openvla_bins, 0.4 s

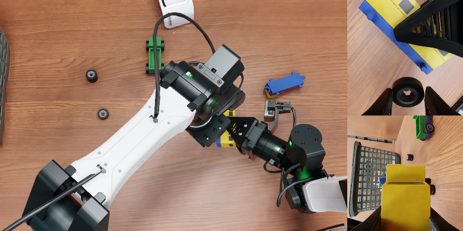R 113 19 844, -81 -45 37, 23 33 91, 32. L 67 31 785, 21 31 93, 69 62 -37, 27. Camera 916, 2 -33 -94

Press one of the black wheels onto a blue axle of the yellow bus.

128 128 128 128 128 128 0 132 131 134 128 128 129 63
